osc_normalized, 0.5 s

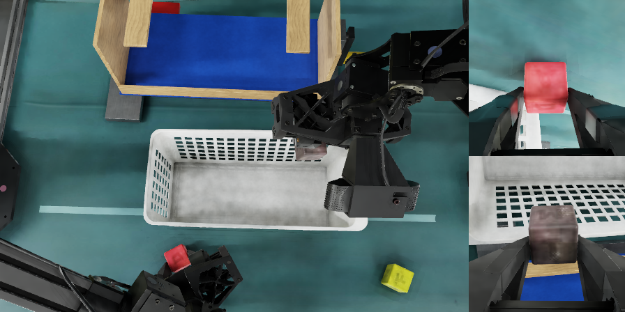R 50 -89 171, 2 21 -98, -5 98 21, 32. L -107 92 29, 43 24 -87, -50 87 0, 32. Camera -130 2 690, 29 2 -96, 2 -100 -1

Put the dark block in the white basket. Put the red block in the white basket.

[-0.160, 0.297, -0.129, -0.022, 0.036, -0.021, 1.00, 0.000, 0.001, 0.000, 0.000, 0.000, 0.000, 0.98]
